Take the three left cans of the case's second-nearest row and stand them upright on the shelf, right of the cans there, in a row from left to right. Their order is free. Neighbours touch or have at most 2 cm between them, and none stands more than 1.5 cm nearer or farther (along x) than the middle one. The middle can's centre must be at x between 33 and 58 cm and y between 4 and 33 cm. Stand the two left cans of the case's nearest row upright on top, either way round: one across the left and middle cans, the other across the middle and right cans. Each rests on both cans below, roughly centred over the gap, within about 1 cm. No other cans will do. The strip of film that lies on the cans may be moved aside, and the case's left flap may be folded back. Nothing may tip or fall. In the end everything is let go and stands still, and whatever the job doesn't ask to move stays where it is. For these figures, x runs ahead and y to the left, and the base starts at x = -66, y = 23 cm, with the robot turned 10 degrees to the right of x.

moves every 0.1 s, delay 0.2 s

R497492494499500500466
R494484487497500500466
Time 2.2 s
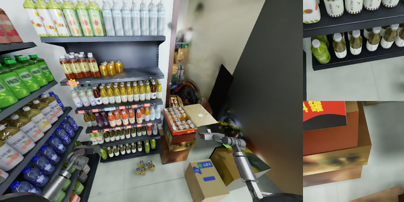C534 R629708416499568573600501501095e633670280 L367723397500568573600500501096e365673259 E500534

R490474480496500500489
R488467476495501500500
R487464473494501499500
R486461473494500499500
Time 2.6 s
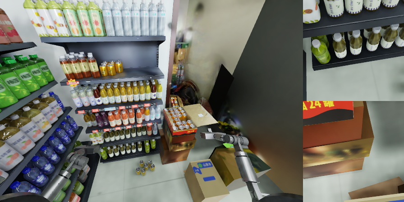C534 R625698408499573568600501500064e631670281 L367723397500568573600500501096e365673259 E500534

R486460474495500500500
R486461473495500500500
R486462473494500500500
R486462474494501500500
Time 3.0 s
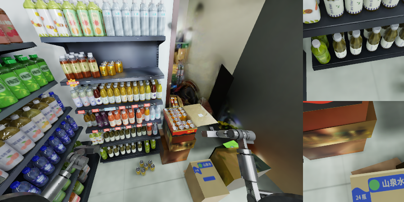C534 R619682395500579561600500500063e627669286 L367723397500568573600500501096e365673259 E500534

R486462475495501500500
R486463475495500500500
R490471482497500500500
R492477486498500500500e501491521
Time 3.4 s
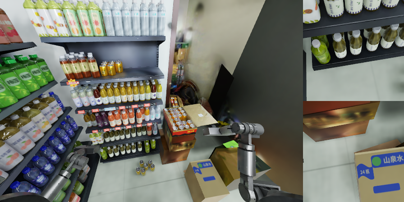C534 R613666383500585552600500499063e623666295 L367723397500568573600500501096e365673259 E500534

R496488493e504495512
R500497500
hold
hold
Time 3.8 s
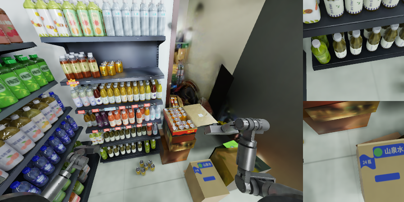C534 R611660379500586551600500499063e623663302 L367723397500568573600500501096e365673260 E500534

B505500503
B510499505
B515498507
B519498507
B520497508
B521497509
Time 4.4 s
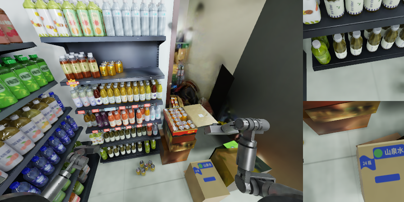C534 R611660381500586551600500500063e622663303 L366723397499568573600500501096e365673260 E500534

B521496509
B521496509
B521496509
B521496509
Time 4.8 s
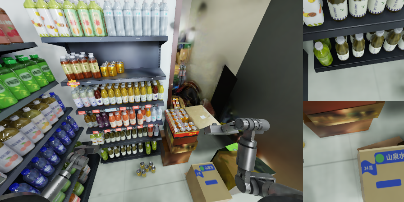C534 R610663382500586551600500500063e622666304 L366726397499568573600500502096e365675260 E500534

B521496509
B521496509
B521496509
B521496509
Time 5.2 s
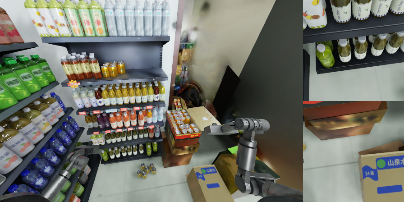C534 R605662383500586551600500500063e617665305 L360725398499568573600500502096e360675261 E500534

B521496509
B521496509
B521496509
B521496509
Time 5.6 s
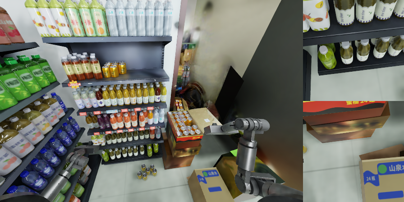C534 R607656381500586551600500500063e619659303 L363719397499568573600500501096e362669260 E500534

B521496509
B521496508
B521496508
B521496509
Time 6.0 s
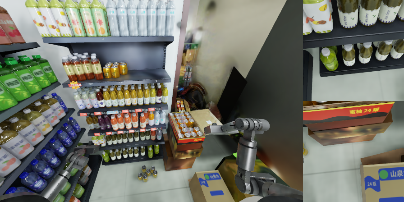C534 R604661379500586551600500499063e615664301 L359724396500568573600500501096e357674259 E500534

B522496509
B522496509
B522496509
B521496509
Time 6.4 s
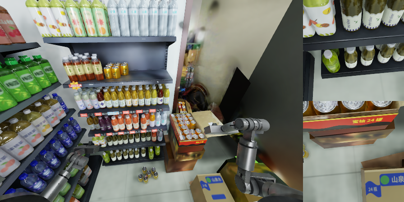C534 R612660381500586551600500500063e624663303 L368723397499568573600500501096e367672260 E500534

B521496509
B521496509
B521496509
B521496509
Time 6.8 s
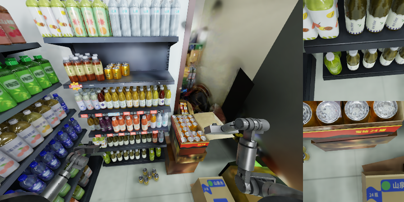C534 R610659383499586551600500501063e623663305 L365723396498568573600500503096e366672258 E500534

B521496509
B521496509
B521496509
B521496509
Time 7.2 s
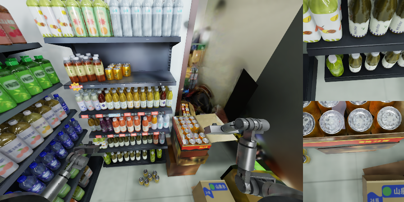C534 R609661379501586551600500499063e621664301 L365724398500568573600500500096e363673260 E500534

B521496509
B521496508
B521496508
B521496509
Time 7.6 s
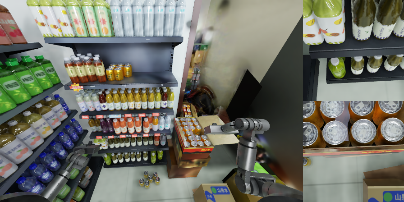C534 R611662384500586551600500500063e623665306 L367725398499568573600500502096e367675261 E500534

B521496509
B521496509
B521496509
B521496509
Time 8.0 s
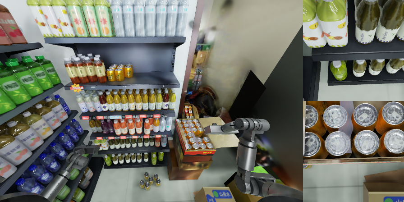C534 R612664383500586551600500500063e624668305 L368728400499568573600500501096e366677263 E500534

B521496509
B521496509
B521496509
B521496509
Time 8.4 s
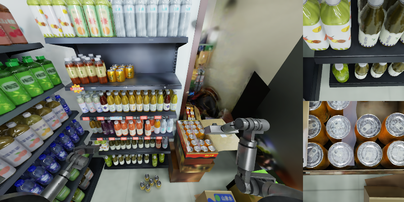C534 R610661380500586551600500500063e622664302 L366724396499568573600500501096e365674259 E500534

B521497509
B521497509
B521497509
B521497509
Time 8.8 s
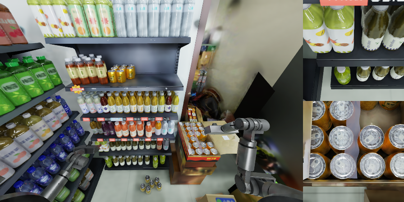C534 R610659381500586551600500500063e621662303 L365722397499568573600500501096e364671260 E500534

B521497509
B521498508
B516498506
B511499504
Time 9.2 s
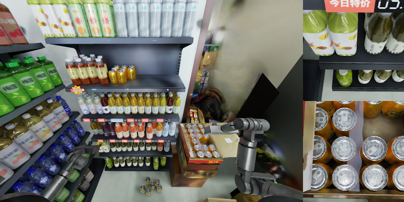C533 R608660382500586551600500499063e620663303 L364723399500568573600500501096e362672262 E500534

B507500503
hold
hold
hold
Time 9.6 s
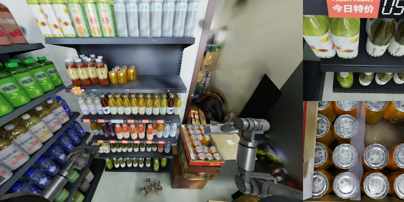C534 R613664382500586551600500501063e625667304 L368727395498568573600500502096e369677258 E500534

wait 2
R499503502e501500500
R495509507500497501500e504502496
R490519512499494504500e509504492
R485528515499493506500e513506487
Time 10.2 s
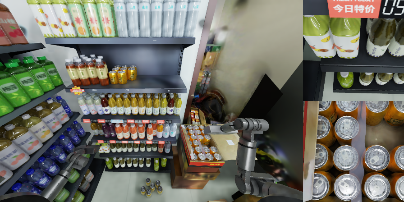C534 R611666383498586551600501503063e627668302 L368727395498568573600500502096e369677258 E500534

R481535515499493509500e516507483
R479541514498493512500e518507480
R479544511497495514500e519507479
R481545508497498517500e521506477
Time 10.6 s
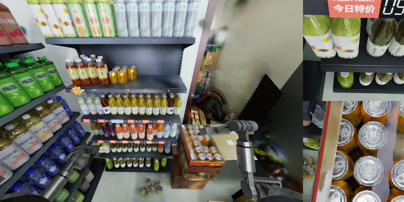C534 R603680390480585549598515514063e633670296 L368727395498568573600500502096e369677258 E500534

R485545506497501519500e522505476
R492542503496504518500e521504478
R499538502495507517500e519502480
R504533503496509516500e517501482
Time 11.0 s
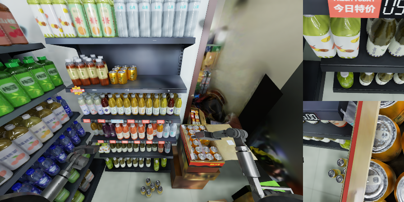C534 R595699394457578546590543512063e641672287 L368727395498568573600500502096e369677258 E500534

R508527503497509513500e514501485
R509521502497507509500e511500489
R507512501498504505500e506500495
R503504500e502500498
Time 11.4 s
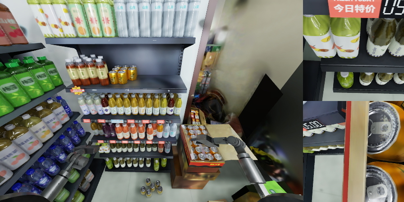C534 R598710395448570548580560499063e647673281 L368727395498568573600500502096e369677258 E500534

hold
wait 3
R495503500
R490506499
R488507499
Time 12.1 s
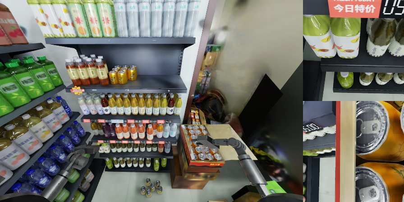C534 R598712395447570549579561497063e648673279 L368727395498568573600500502096e369677258 E500534

R488507500
R492504500
R492503500
R488505500
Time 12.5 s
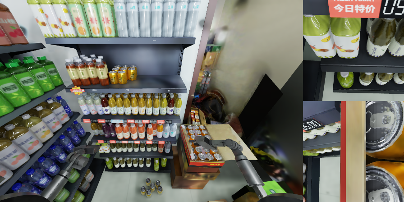C534 R593714395447570548579561497063e645674279 L368727395498568573600500502096e369677258 E500534

R486505500
R490503500
R490501500
R487500500
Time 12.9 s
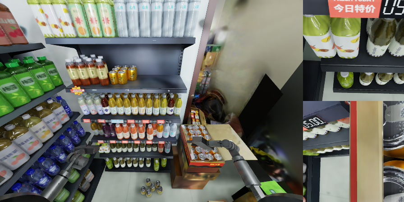C534 R589716395447570548579561497063e642674279 L368727395498568573600500502096e369677258 E500534

R489499500
R488493501
R485488501
R485489501
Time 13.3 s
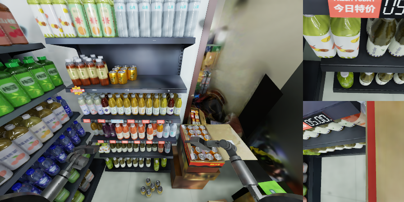C534 R583714395447570548579561497063e639675280 L368727395498568573600500502096e369677258 E500534

R487492501
R488494501
R492496500
R493500500
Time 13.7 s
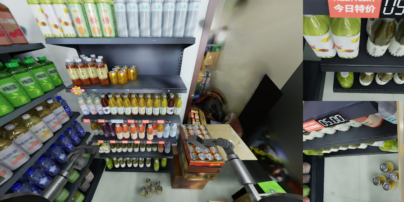C534 R578711395447570548579561497063e636675281 L368727395498568573600500502096e369677258 E500534

R492503500
R491503500
R492502500
R494501500
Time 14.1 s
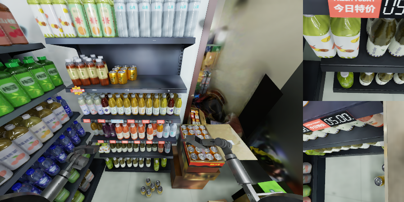C534 R574712395447570548579561497063e634675282 L368727395498568573600500502096e369677258 E500534

R503488501
R511474501
R509483502
R503496501
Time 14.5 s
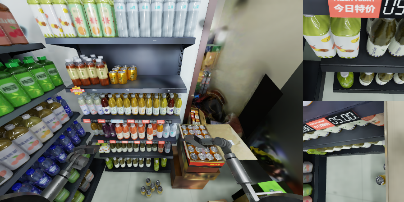C534 R576706395447570548579561497063e634675282 L368727395498568573600500502096e369677258 E500534

R500500500
hold
R500501500e500500500
R501502499502498499500e502500499
R501503497504494498500e504500497
R502505496505492496500e506500497
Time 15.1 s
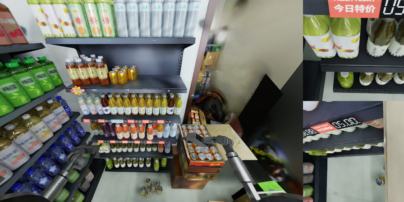C534 R576706395447569549579561499063e636674283 L368727395498568573600500502096e369677258 E500534

R503506496506491495500e508500496
R504507494508489495500e510500494
R505508493509488495500e512500493
R506509493510487494500e513500493
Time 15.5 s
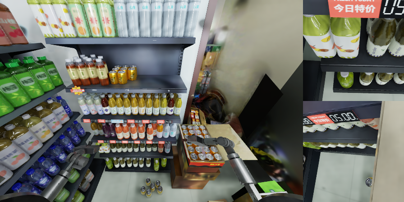C534 R577708394444568548582555517063e639674281 L368727395498568573600500502096e369677258 E500534

R508509493511486494500e513500493
R509510493511486493500e513499492
R509510493511486493500e514499492
R509509493512487493500e514499492
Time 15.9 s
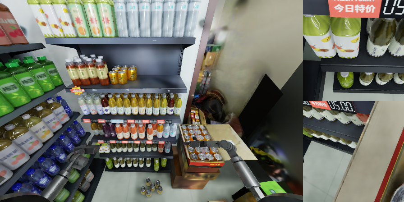C534 R580712391441565547580542543063e644674277 L368727395498568573600500502096e369677258 E500534

R511508494512488493500e514499491
R511508493511488494500e513498492
R511508494511489494500e512498492
R511508495510490494500e512498493
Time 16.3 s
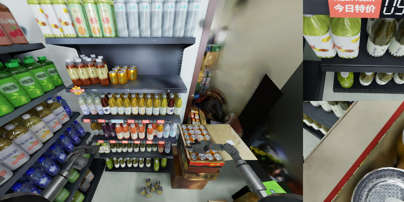C534 R584715388437563547572524565063e650674274 L368727395498568573600500502096e369677258 E500534

R510506496509491494500e511498494
R509505496508493495500e509498494
R508505497507495496500e507499494
R506504498505496497500e505499496
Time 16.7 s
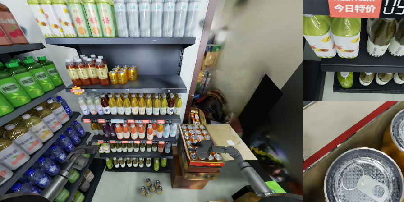C534 R589717386436561548564506577063e655673271 L368727395498568573600500502096e369677258 E500534

R503502498502497499500e503499499
Re501500500
hold
hold
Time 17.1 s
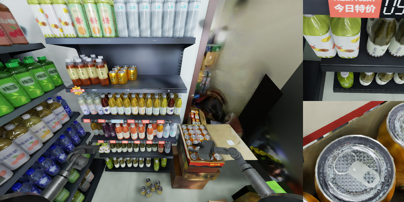C534 R590718386436560547561503579063e656673270 L368727395498568573600500502096e369677258 E500534

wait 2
R500503500
R500504501
R499504501
R499504501
R499503500
